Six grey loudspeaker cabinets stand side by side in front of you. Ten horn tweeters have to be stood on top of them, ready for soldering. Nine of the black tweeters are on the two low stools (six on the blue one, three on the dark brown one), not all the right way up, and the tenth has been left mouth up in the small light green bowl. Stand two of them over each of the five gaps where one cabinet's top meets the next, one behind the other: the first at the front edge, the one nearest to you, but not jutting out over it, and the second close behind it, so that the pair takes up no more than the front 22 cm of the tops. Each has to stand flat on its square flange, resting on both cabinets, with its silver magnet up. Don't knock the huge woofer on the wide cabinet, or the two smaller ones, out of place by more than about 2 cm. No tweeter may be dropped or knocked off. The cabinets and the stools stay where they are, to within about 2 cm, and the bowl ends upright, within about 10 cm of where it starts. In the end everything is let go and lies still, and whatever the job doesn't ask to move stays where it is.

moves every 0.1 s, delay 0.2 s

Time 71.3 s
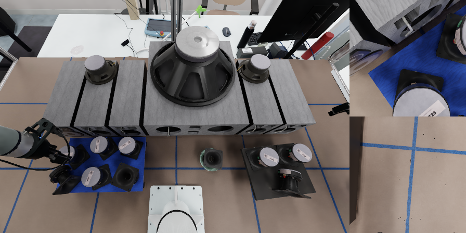C566 R708655324503600500600497507088 L383653277500600500586500448088

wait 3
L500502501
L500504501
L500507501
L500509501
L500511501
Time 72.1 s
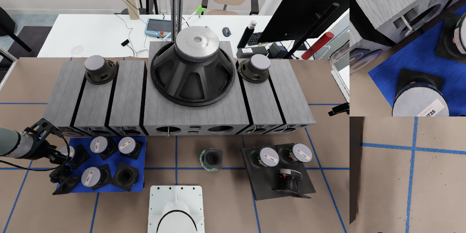C566 R708655324503600500600497507088 L383653277500600500585500448088

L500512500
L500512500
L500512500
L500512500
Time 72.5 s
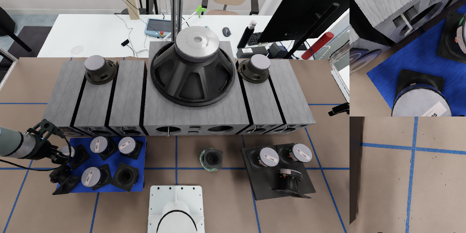C566 R708655324503600500600497507088 L383655277500600500585500448088

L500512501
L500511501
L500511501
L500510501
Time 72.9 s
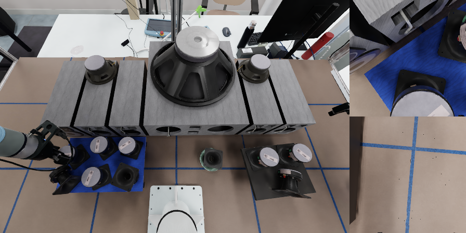C566 R708655324503600500600497507088 L383658277500600500585500448088

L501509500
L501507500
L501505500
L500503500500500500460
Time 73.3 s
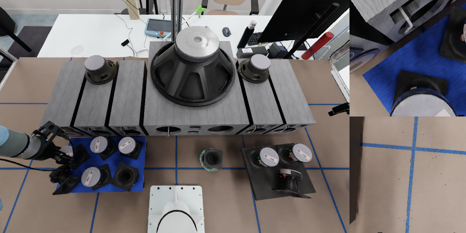C566 R708655324503600500600497507088 L383660277500600500585500448088

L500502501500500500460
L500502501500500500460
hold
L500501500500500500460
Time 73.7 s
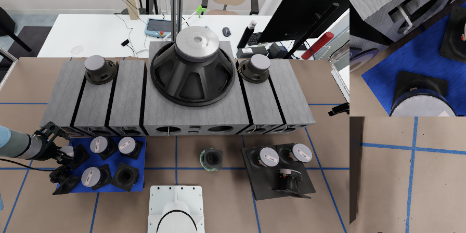C566 R708655324503600500600497507088 L383661277500600500585500448084

L500500500500500500460
L500500500500500500460
hold
hold
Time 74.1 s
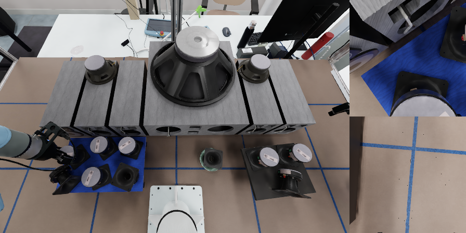C566 R708655324503600500600497507088 L383661277500600500585500448081

L498495499
L497491498
L495486497
L495487497
L496489498
L498493498
L499495499
L499497499
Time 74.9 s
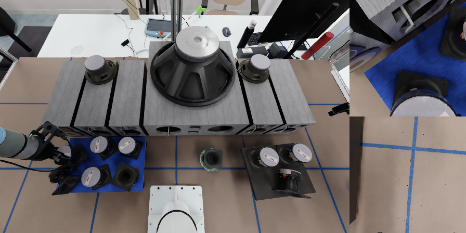C566 R708655324503600500600497507088 L382659276500600500585500448081

L499497499
L500498500
hold
hold
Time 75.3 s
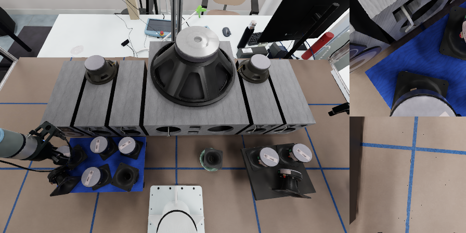C566 R708655324503600500600497507088 L382658276500600500585500448081

hold
hold
L505483508
L509466517
L510448522500492500490
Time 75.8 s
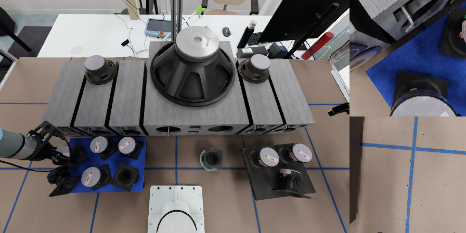C566 R708655324503600500600497507088 L382658276500600500585500448081

L509436524500484500490
L506429526500476500490
L504425527500471500490
L502423530500468500490
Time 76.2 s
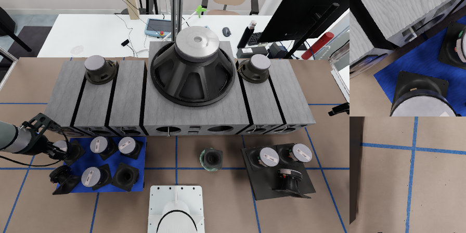C566 R708655324503600500600497507088 L384647281500600500588500453081

L501422533500467499490
L501440526501474499490
L500459518501482499490
L500477510501490500490
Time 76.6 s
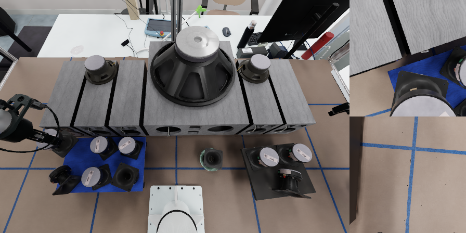C566 R708655324503600500600497507088 L385629288499600500597500476081

L500488505500495500490
L500495503
L501498502
hold
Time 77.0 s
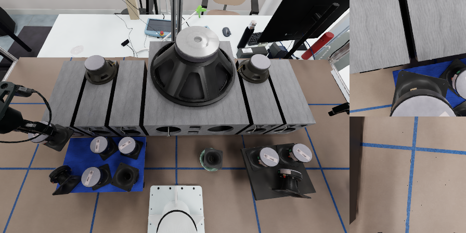C566 R708655324503600500600497507088 L385621291500600500599500488081

hold
hold
hold
hold
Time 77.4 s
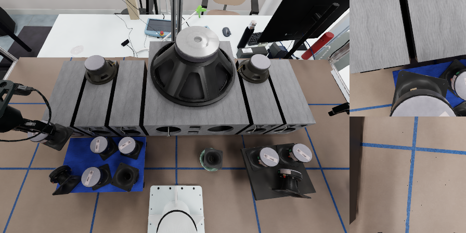C566 R708655324503600500600497507088 L385621292500600500599500489081

hold
L499505508500497500490
L499513529500489500490
L499522557500478500490
L501527582501469500490
L502526594501465500490
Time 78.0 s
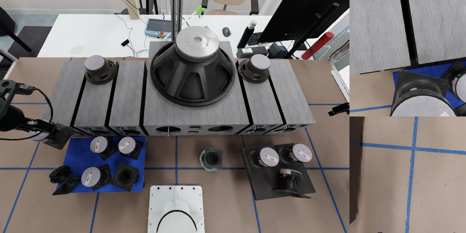C566 R708655324503600500600497507088 L385622294500600500600500491081

L503520584501468500490
L502512561500477500490
L502506538500485500490
L501502521500492500490
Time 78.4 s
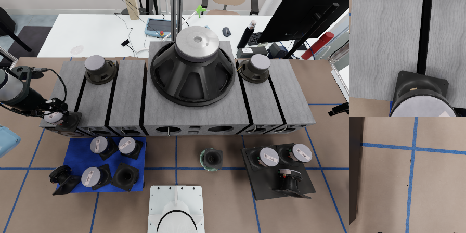C566 R708655324503600500600497507088 L386629316500600500598500520081

L500500510500496500490
L500499505
L500499502
hold
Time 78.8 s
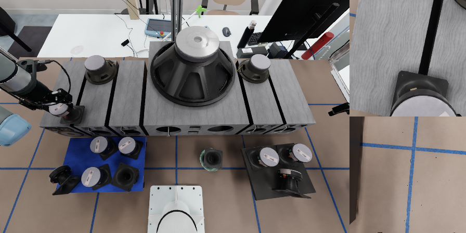C566 R708655324503600500600497507088 L386630321500600500597500526081

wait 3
L500502500
L500505500
L500507500
L500509500
L499509500
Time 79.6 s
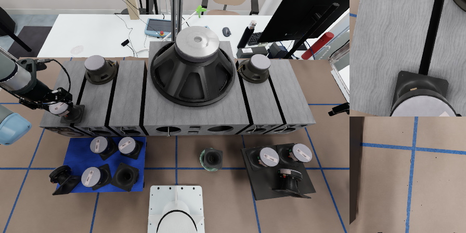C566 R708655324503600500600497507088 L386630321500600500596500527081

L499508500
L499507499
L500506499
L500505499500500500514
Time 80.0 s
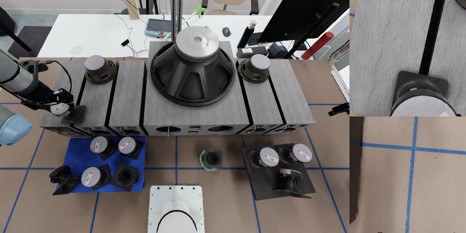C566 R708655324503600500600497507088 L386632321500600500596500527081

L500504499500500500507
L500503500500500500507
L500502500500500500507
L500502500
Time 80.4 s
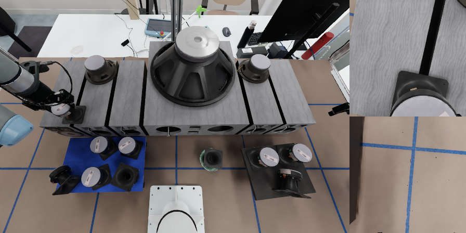C566 R708655324503600500600497507088 L386633321500600501596500527083

L499502499
L499502499
hold
hold
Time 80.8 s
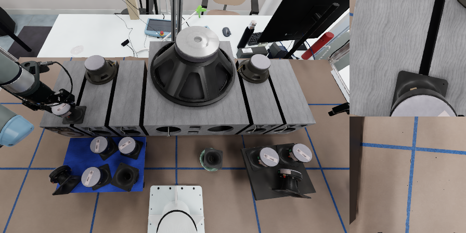C566 R708655324503600500600497507088 L386633321500600501596500527087

hold
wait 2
L500477500
L501454500
L507443494500506500500
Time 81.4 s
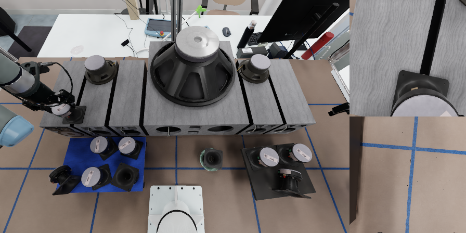C566 R708655324503600500600497507088 L386633321500600500596500527087

L514440488500511500500
L522444478500511500500
L529448470500508500500
L524461475500505500500
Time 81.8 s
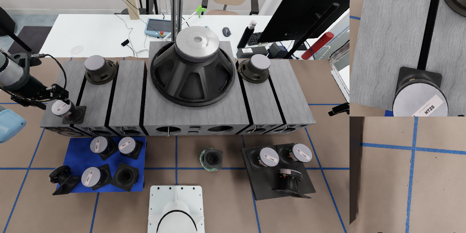C566 R708655324503600500600497507088 L387620319499600500598501522087

L518474481
L511485489
L506492494
L503496497
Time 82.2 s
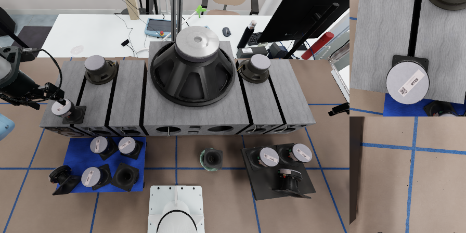C566 R708655324503600500600497507088 L392612314499600500598501518087

L502498499
hold
hold
hold
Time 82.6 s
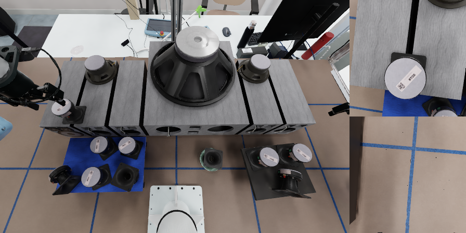C566 R708655324503600500600497507088 L393611313499600500598501518087

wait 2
L503507499
L511524493499501501500
L523549484499501503500
L536574472499501504500
L548594457500501503500
L557602444500500501500
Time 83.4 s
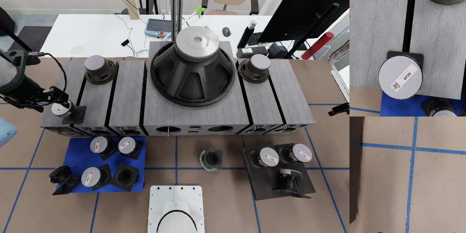C566 R708655324503600500600497507088 L397618311498600500599502516087

L546580452
L546575446501499498500
L541563446500498497500
L534551453500498497500
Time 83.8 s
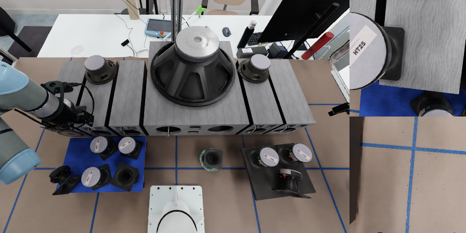C566 R708655324503600500600497507088 L408638301497600500599503516087

L524536465500498497500
L514522478
L507512488
L502506494
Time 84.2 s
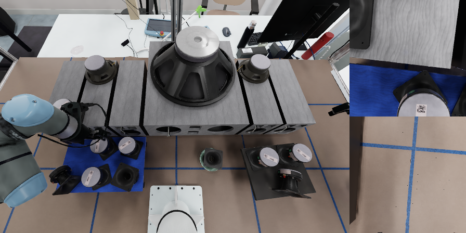C566 R708655324503600500600497507088 L417650290499600500599501517087

L500503497
L499502499
hold
hold
